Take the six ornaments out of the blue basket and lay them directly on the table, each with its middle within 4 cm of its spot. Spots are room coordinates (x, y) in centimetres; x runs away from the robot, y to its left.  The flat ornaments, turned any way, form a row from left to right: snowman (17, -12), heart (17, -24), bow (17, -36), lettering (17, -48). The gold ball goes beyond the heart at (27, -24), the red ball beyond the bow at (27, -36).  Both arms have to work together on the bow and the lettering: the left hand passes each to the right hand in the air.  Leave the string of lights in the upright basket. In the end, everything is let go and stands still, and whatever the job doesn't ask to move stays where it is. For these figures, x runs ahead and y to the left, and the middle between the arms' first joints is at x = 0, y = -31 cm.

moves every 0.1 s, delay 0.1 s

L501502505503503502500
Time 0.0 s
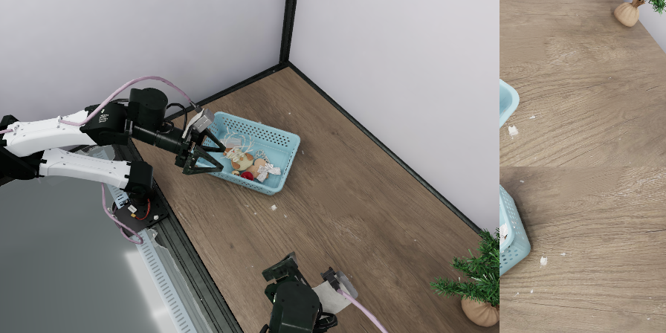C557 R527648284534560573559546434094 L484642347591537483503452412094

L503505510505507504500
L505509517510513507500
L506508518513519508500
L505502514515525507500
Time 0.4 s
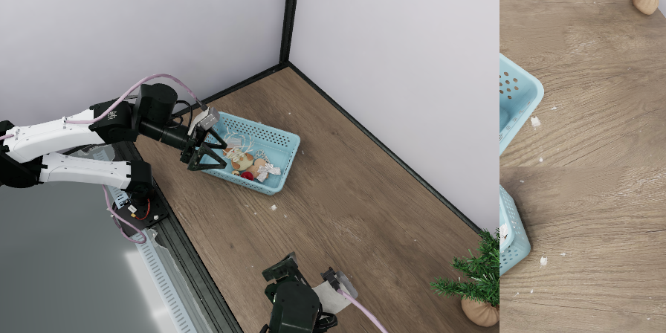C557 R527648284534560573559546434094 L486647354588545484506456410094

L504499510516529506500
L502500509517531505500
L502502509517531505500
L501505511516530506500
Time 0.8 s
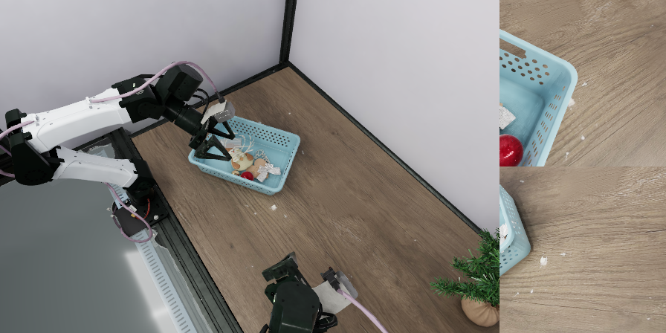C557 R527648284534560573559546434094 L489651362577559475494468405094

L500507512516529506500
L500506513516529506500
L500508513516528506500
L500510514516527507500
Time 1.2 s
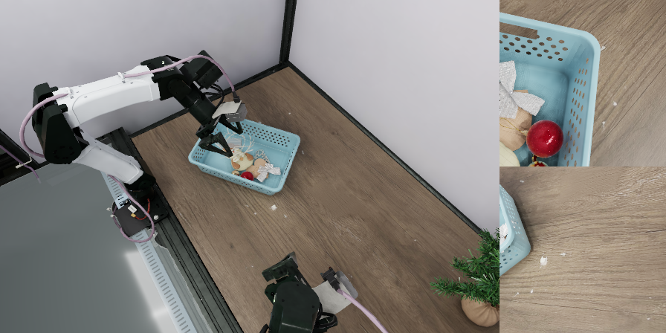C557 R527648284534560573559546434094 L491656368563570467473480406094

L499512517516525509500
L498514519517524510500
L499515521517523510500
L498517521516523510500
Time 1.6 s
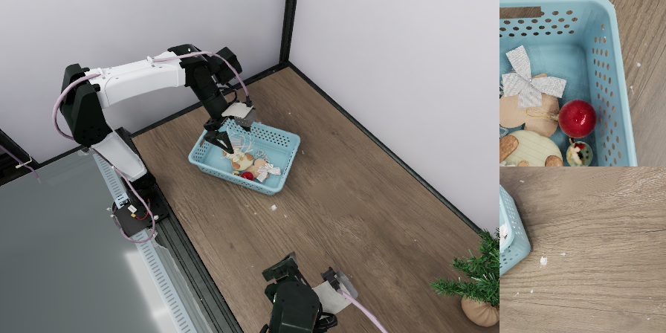C557 R527648284534560573559546434094 L493661374548581465454490412094

L498517518515522510500
L497511512512518508500
L497508509510516507500
L497505507509514506500
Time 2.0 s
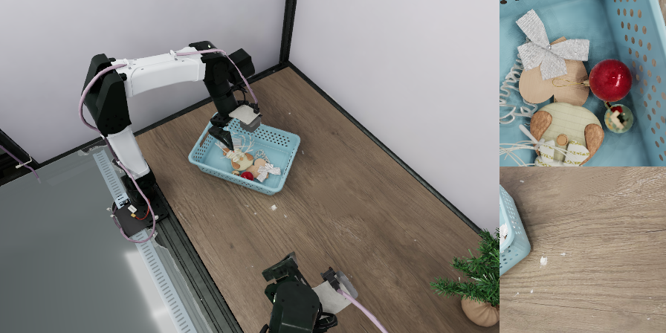C557 R527648284534560573559546434094 L494668381534589470440496420094

L499505506507513506500
L499505504506511506500
L498503503504509505500
L498501502504508504500
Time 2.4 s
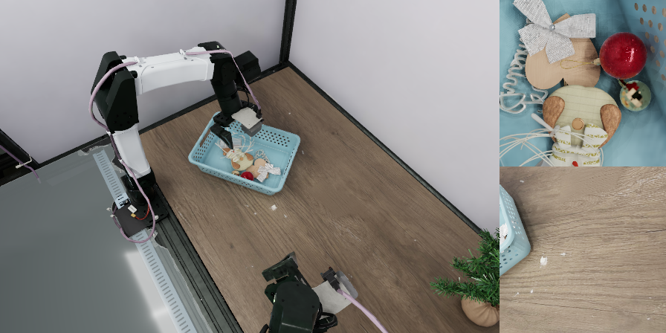C557 R527648284534560573559546434094 L494671384526593474432499427094

L498501502504508504500
L499502501504508504500
L499501501503507504500
L499499499501505503500
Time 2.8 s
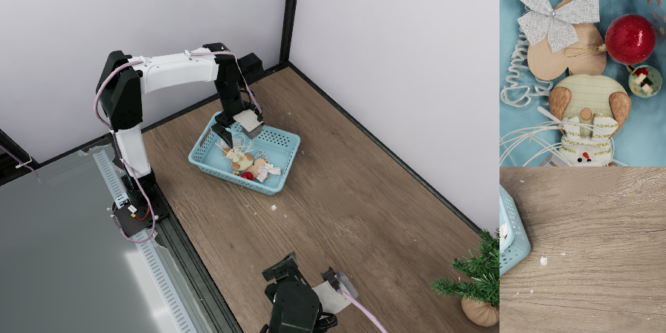C557 R527648284534560573559546434094 L495673386522595477428500431094

L499496498500504502500
L499494497500503501500
L499494496
L499494496
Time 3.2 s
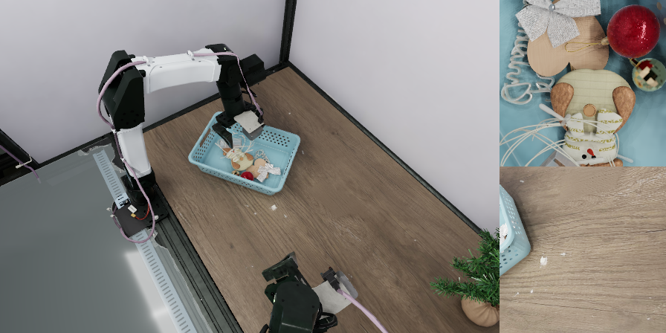C557 R527648284534560573559546434094 L495674386520595478426500433094

L498494496
L498494496
L498494496
L498494496
L498494496
L499495496
L499496496
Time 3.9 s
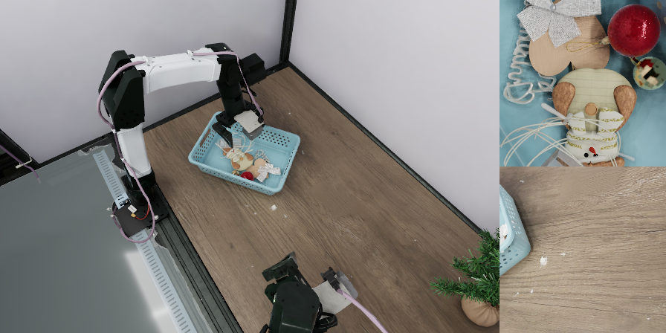C557 R527648284534560573559546434094 L495673386520595478425501433094

L499498496
L499499497
hold
hold
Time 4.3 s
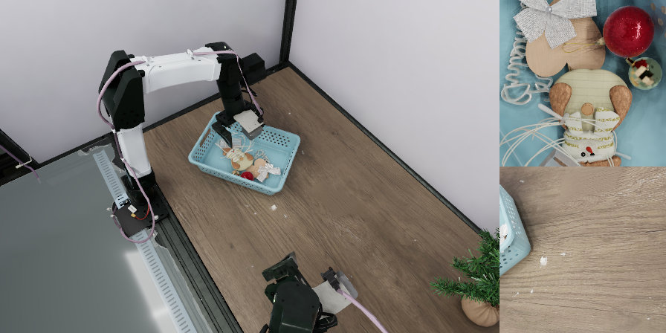C557 R527648284534560573559546434094 L494673386520595478425500434094

hold
L499510500501500502500
L498521501504500504500
L495536503507499507500
L492549504509498509500
L493547507509497509500
L496545510509496507500
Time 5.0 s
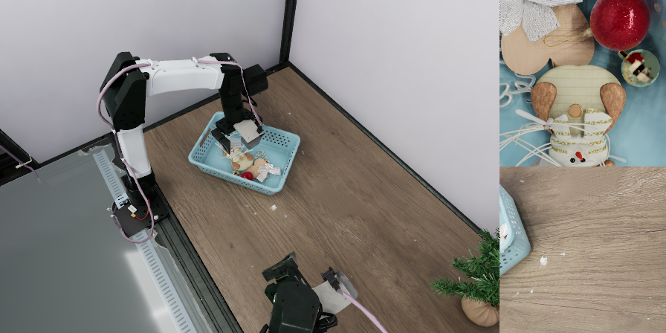C557 R527648284534560573559546434094 L492681384512597481423497436094

L498542510509496505500
L497540508508496504500
L498530506506497503500
L500525506505497501500
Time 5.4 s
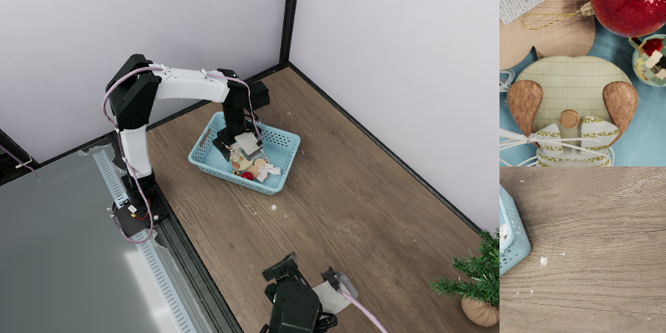C557 R527648284534560573559546434094 L491692386507599488424497436094

L500522505504497501500
L498524503503497501500
L497523502502497502500
L497520501501497501500
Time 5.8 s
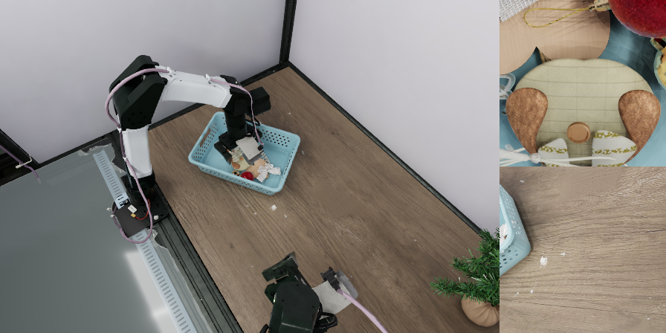C557 R527648284534560573559546434094 L492697386507599491424499436094

L498518501501497501500
L497517500501497501500
L497518500501497502500
L496518499501497502500
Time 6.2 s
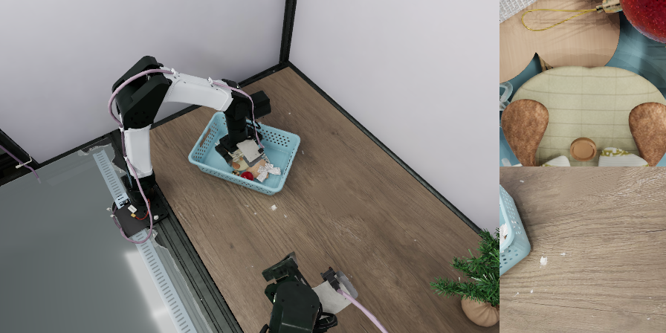C557 R527648284534560573559546434094 L493700387507599491424500435094

L495515500500497502500
L495511500500497501500
L495509500500497501500
L494508500500497501500
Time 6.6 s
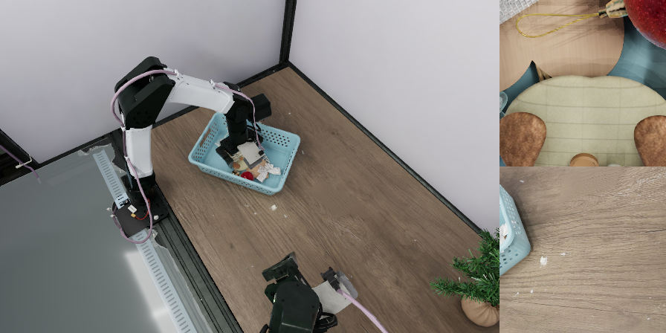C557 R527648284534560573559546434094 L493702387507599492424500435094

L494508500500497502500
L493508500500497502500
L494508500500497502500
L494508500500497502500
L494508500500497502500
L494508500500497502500
L494508500500497502500
L494507500500497502500
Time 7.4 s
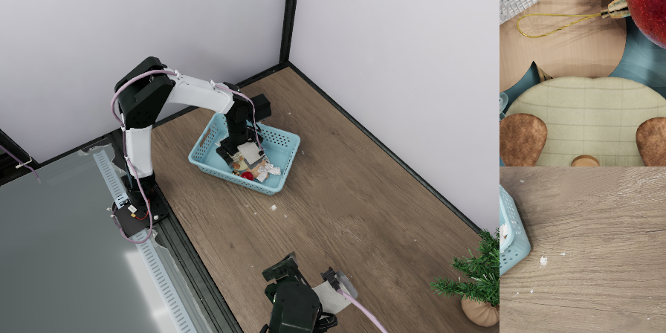C557 R527648284534560573559546434094 L493702387507599492424500435094

L496505500
L498502500
hold
hold
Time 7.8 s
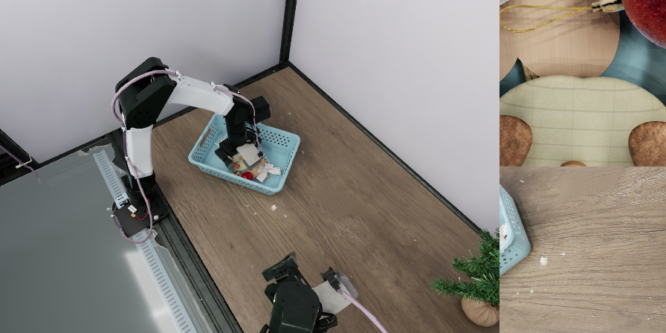C557 R527648284534560573559546434094 L492704386505600492425499434094

hold
L499500501500500500495
L499500501500500500495
L500500501500500500490
L500500500500500500490
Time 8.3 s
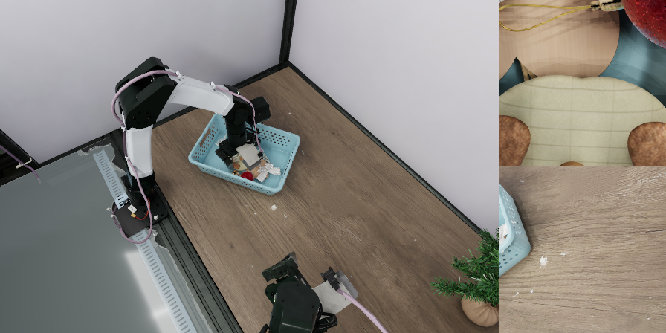C557 R527648284534560573559546434094 L491704386505600492425499433089

L500500500500500500490
L500500500500500500490
L500500500500500500490
L500500500500500500490
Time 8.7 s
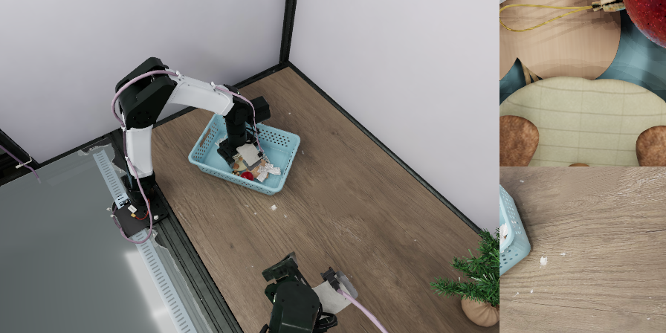C557 R527648284534560573559546434094 L492704386505600492425499433075

L500500500500500500490
L500500500500500500490
L500500500500500500495
L500500500500500500495
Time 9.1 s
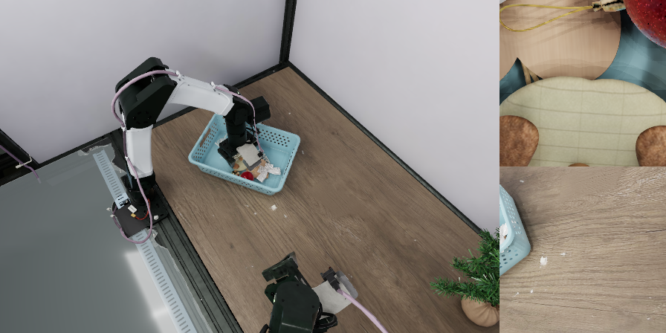C557 R527648284534560573559546434094 L492704386505600492425499433072

L500500500500500500495
L500500500500500500505
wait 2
L499496500497500497500
L498492500493500493500
L498485499487501488500
L497479499482501484500
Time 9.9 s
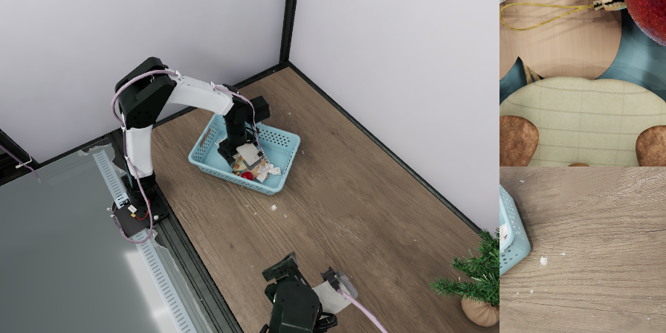C557 R527648284534560573559546434094 L491703387507599490426499433072

L497475497478502481500
L498473494477503479500
L500471490476504478500
L500471488476504477500
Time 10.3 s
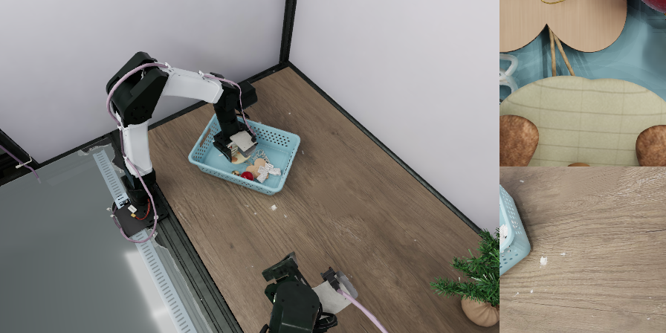C557 R527648284534560573559546434094 L490699390523594475428499431072

L501470486475505476500
L502470485475505475500
L507469481477504478500
L513469478480504480500
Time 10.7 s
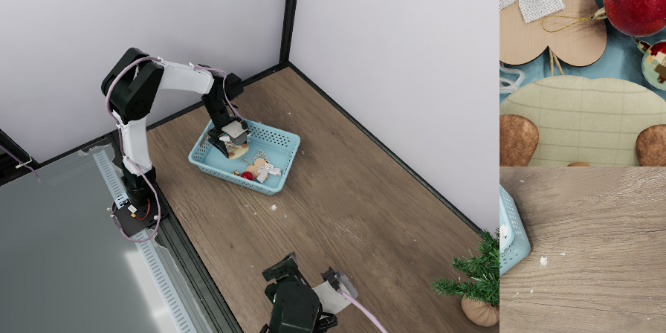C557 R527648284534560573559546434094 L489694389538582457427498431072

L518459475487505486500
L521450476494505490500
L515435479502509495500
L508421478508512498500
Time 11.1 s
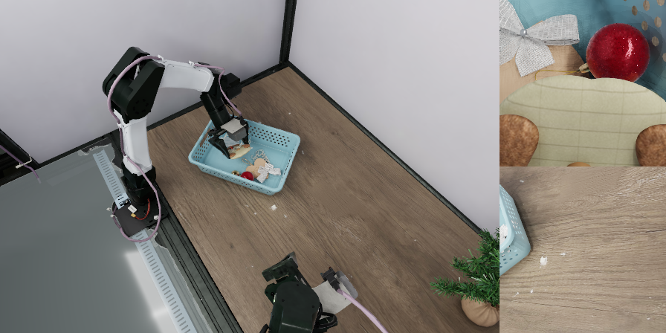C557 R527648284534560573559546434094 L492688384543574448425497434072

L493429472511511500500
L478449463511511504500
L468469455510510507500
L474483466506507507500
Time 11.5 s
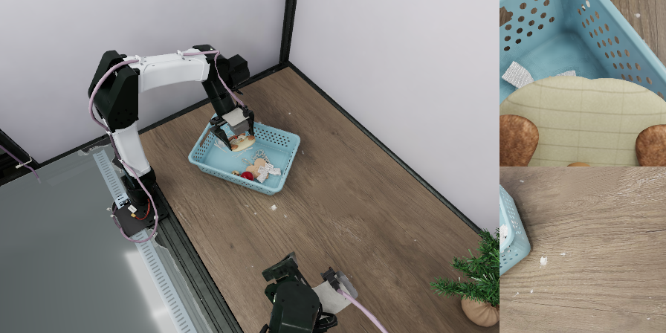C557 R527648284534560573559546434094 L493669377539579453417507444072

L474492467506506507500
L474496467506505506500
L471497461508506506500
L477493468507505503500
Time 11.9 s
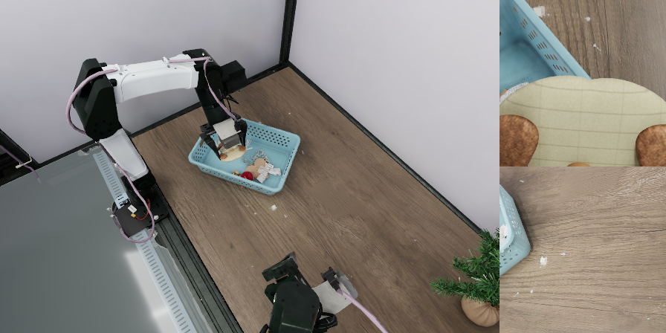C557 R527648284534560573559546434094 L486667367530585456413505452072

L478493470507504503500
L477497470507503504500
L473501463508504505500
L479498470507504503500
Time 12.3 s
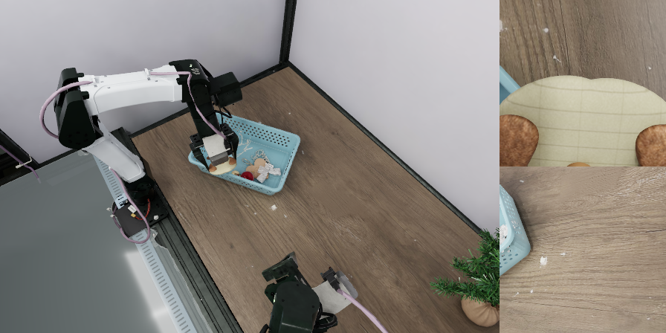C557 R527648284534560573559546434094 L480667356524589461409506459072

L480500473508503503500
L480505474509503504500
L476512468511505506500
L483507477509503503500
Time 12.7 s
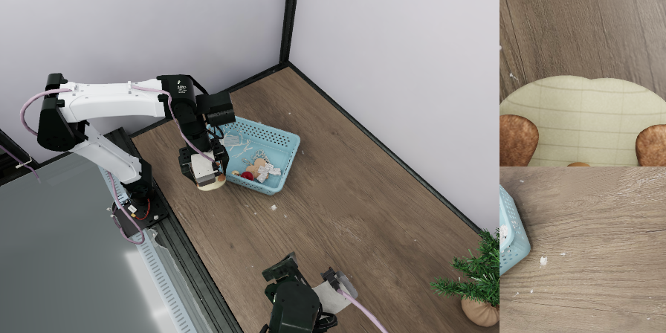C557 R527648284534560573559546434094 L473668345516593467406504467072

L489514486510502502500
L493525492512503502500
L493531491513505503500
L498534497512507502500
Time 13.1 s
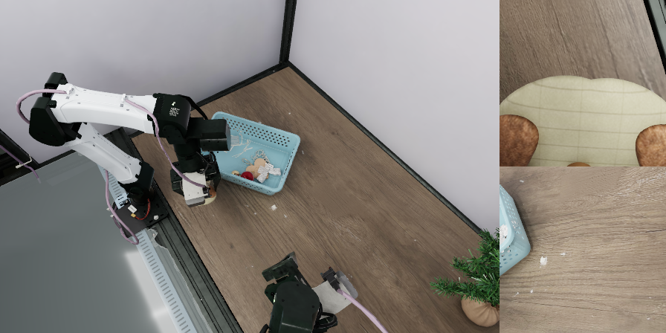C557 R527648284534560573559546434094 L467674338508597476403501475072

L507536507511505500500
L511541513511505500500
L511530510509505499500
L513527509508506497500
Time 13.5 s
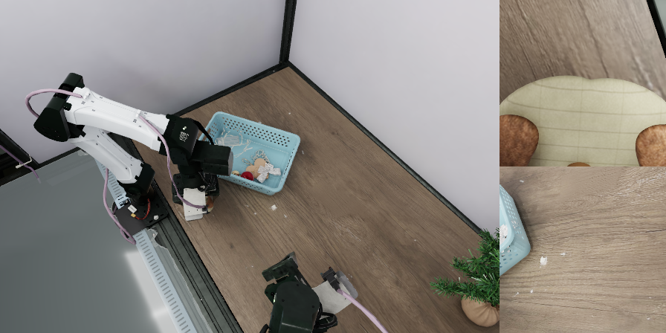C557 R527648284534560573559546434094 L465685339501599485402498480072

L513525509506507497500
L511528509506508498500
L509525508505508499500
L510519506504507497500
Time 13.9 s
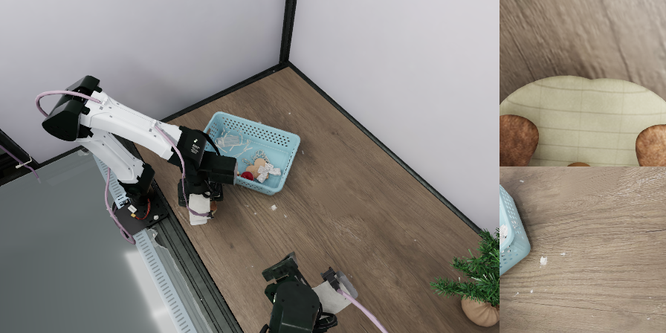C557 R527648284534560573559546434094 L466695342498600493401497483072

L510514505503506497500
L508512504502505497500
L507511503501504498500
L505510503501504498500
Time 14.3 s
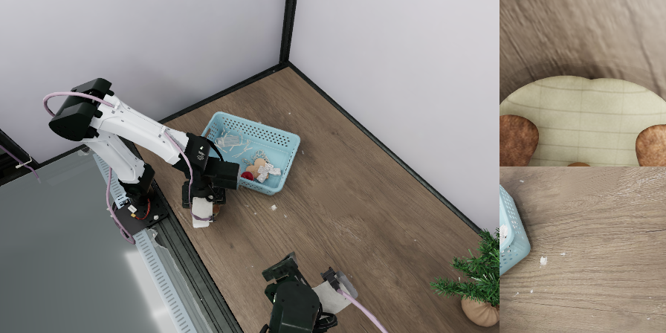C557 R527648284534560573559546434094 L468701343498600496401497488072

L505508503501503498500
L504508503501503498500
L504507503
L503505503
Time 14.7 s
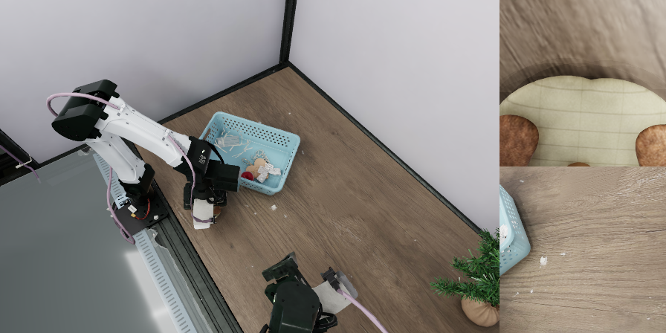C557 R527648284534560573559546434094 L468704344498600497401498489072

L503503502
L503501502
L502500502
L501500502
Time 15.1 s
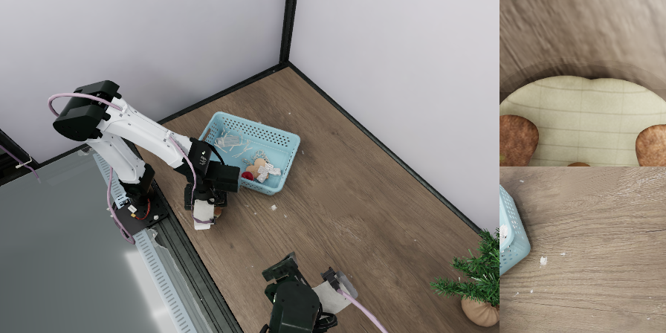C557 R527648284534560573559546434094 L469705344499600497401499489072

L501500502
L501500502
L501500502
L501500503
L501500502
L501500502
hold
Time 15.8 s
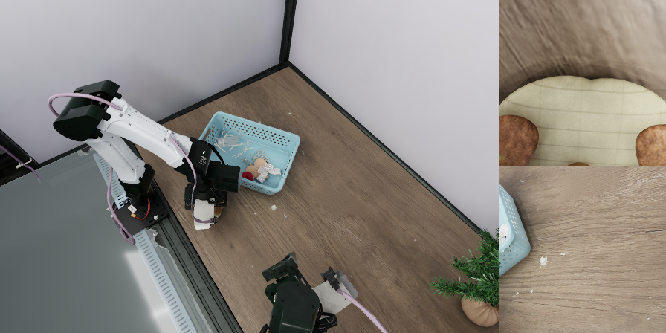C557 R527648284534560573559546434094 L469705344499600497401499490072

hold
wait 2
L500500501500501500516
L500500501500500500516
L500500501500500500512
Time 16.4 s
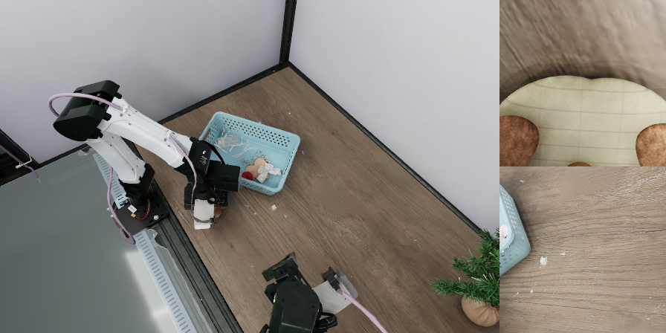C557 R527648284534560573559546434094 L469705344499600497400499491081

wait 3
L500487500
L500473500
L501455500499492501500
L503438499499485500500
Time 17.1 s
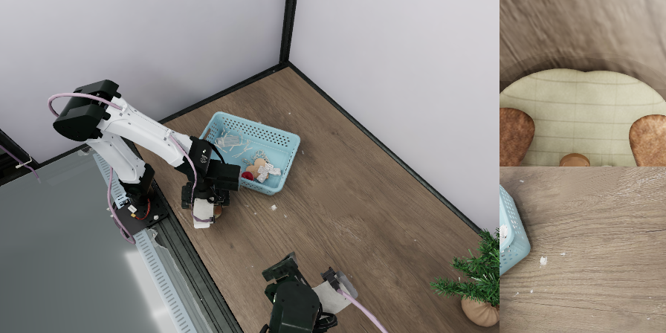C557 R527648284534560573559546434094 L469703345498600498400498491087

L501433500498478502500
L495435500498473505500
L493446507497470508500
L495455511496469509500
